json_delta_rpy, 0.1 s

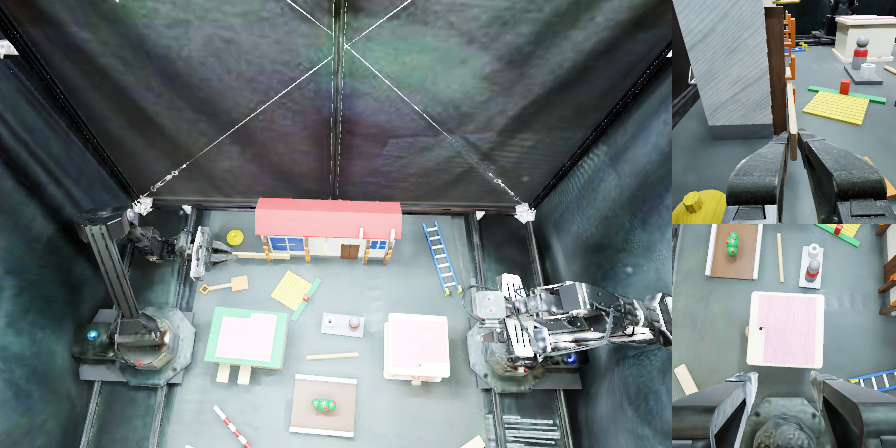R -5 -300 342, 0 45 -89, 100 1 1, 37. L 248 276 61, -1 -100 -1, -100 1 -1, 5. Camera -216 4 1238, 43 -1 -90, 2 -100 2

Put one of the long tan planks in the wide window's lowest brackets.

{"right": {"grip": 0.59}, "left": {"position": {"x": 0.0, "y": -7.1, "z": 0.3}, "grip": 0.00}}
